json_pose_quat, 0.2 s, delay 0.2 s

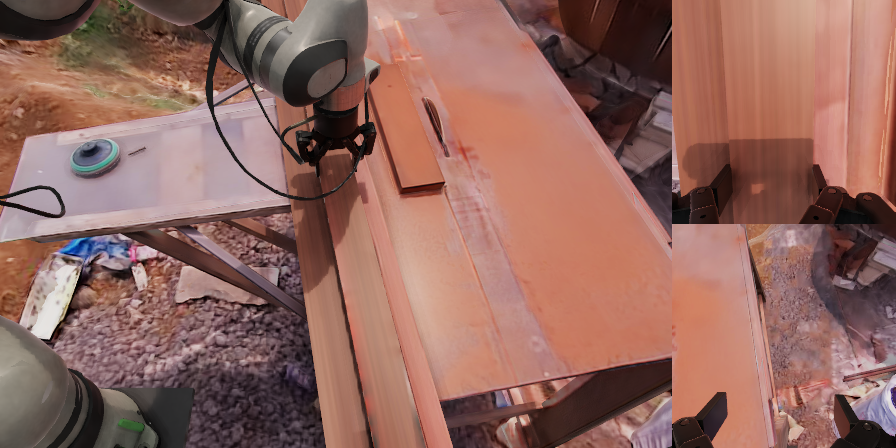R 348 -541 385, 46 0 -89, -3 -100 -2, 88. L 476 136 49, 0 0 -100, 17 -99 0, 67. Camera -132 129 726, 58 1 -82, 1 -100 0
{"right": {"position": [0.348, -0.541, 0.385], "rotation": [0.006, -0.971, 0.018, -0.238], "gripper": 0.088}, "left": {"position": [0.476, 0.136, 0.049], "rotation": [0.001, -0.996, -0.085, 0.001], "gripper": 0.067}}

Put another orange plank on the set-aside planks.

{"left": {"position": [0.466, 0.175, 0.050], "rotation": [-0.002, -0.996, -0.085, 0.000], "gripper": 0.027}}
